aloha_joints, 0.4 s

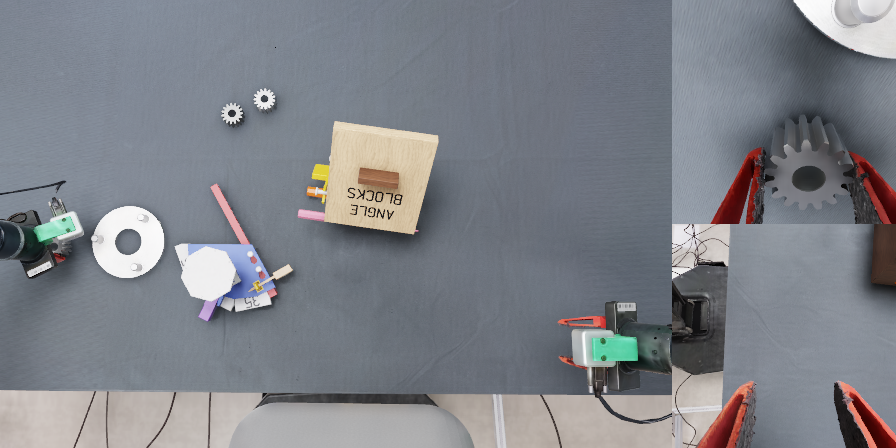R joints 46 79 -31 25 -66 -44, 195 -313 262, 2 56 -83, 100 -3 0, 39. L joints -16 108 -86 11 65 41, 358 535 33, 0 0 -100, -91 -41 0, 42. Camera 279 0 995, 11 1 -99, -2 -100 -1
[-0.281, 1.878, -1.496, 0.193, 1.141, 0.708, 0.43, 0.800, 1.385, -0.547, 0.442, -1.160, -0.761, 0.40]

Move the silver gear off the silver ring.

[-0.263, 1.884, -1.508, 0.201, 1.121, 0.714, 0.00, 0.800, 1.385, -0.547, 0.442, -1.160, -0.761, 0.41]
